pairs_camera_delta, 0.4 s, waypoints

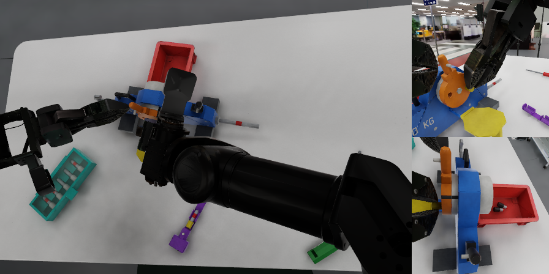R -98 -21 819, -14 -18 97, 95 25 18, 11. L -173 -63 791, 92 -30 24, -12 36 92, 0. Camera 862, -20 -24 -95

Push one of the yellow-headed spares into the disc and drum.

R: position x=+0 y=+0 z=+1 rotation rx=-0.2 ry=+0.1 rz=-0.1 grip=+13 | L: position x=+0 y=+0 z=+0
